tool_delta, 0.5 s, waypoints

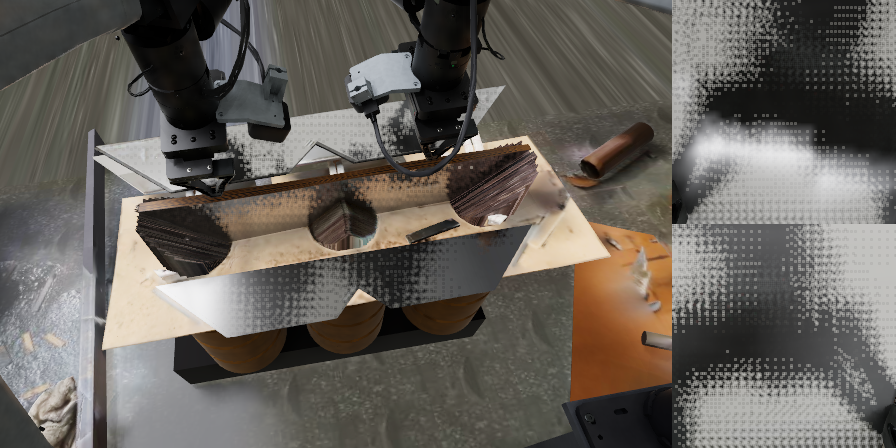R 105 379 410, -1 99 15, -18 -15 97, 91. L -161 379 357, -5 99 15, 18 16 -97, 91. Camera 532, -2 83 56, 100 2 0

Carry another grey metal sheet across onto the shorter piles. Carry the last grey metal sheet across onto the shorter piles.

R509560537503501498459 L494441535497502498459
